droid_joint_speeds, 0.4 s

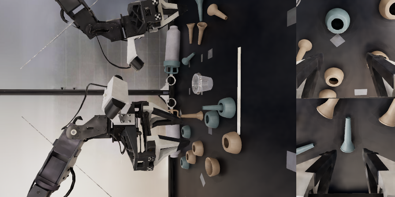R joints -28 11 25 -5 68 -15, 159 -194 56, -5 -24 -97, 98 -18 -1, 32. L joints 14 14 14 0 62 52, 98 83 72, 0 1 -100, -79 61 1, 53. Camera -311 7 198, 99 2 -14, -14 0 -99

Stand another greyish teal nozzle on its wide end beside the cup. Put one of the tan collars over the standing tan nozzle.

[0.07, 0.29, -0.28, -0.08, 0.44, 0.09, 0.44, 0.26, -0.11, 0.14, -0.02, -0.02, 0.74, 0.07]
